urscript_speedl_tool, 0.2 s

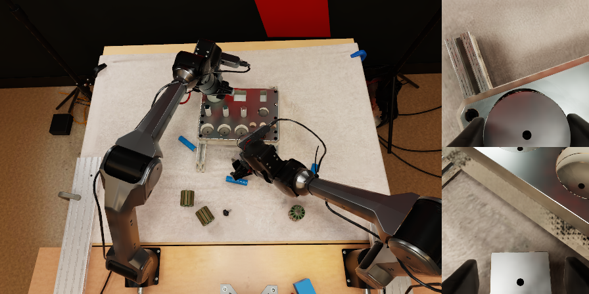R 12 826 305, -40 75 53, 80 2 59, 55. L -70 775 503, 12 94 32, 93 0 -37, 50. Camera 870, -6 92 38, 100 6 0

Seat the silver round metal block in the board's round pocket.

speedl(in_tool([-0.001, -0.003, 0.000, 0.00, 0.00, 0.00]), a=5) # right
rq_move(112) # right
speedl(in_tool([0.006, 0.001, 0.011, -0.01, 0.13, 0.03]), a=5) # left
rq_move(236) # left
